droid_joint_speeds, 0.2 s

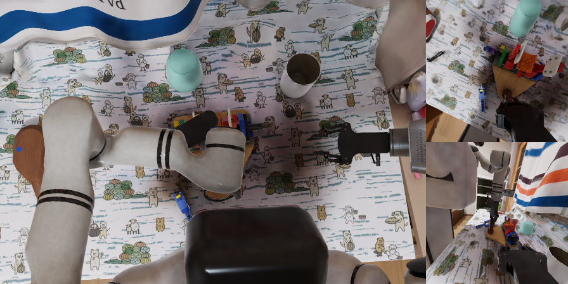R joints 11 88 -83 -47 -70 -103 -306, 256 -213 148, 11 92 -37, 98 -5 17, 31. L joints -78 -107 137 97 110 94 54, 199 10 103, 0 1 -100, 43 -90 -1, 22. Camera 109 28 964, 20 -1 -98, -7 -100 0

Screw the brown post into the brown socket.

[0.00, 0.00, 0.00, 0.00, 0.00, 0.00, 0.00, 0.53, -0.12, 0.09, 0.22, -0.02, -0.11, -0.25, 1.89, 1.00]
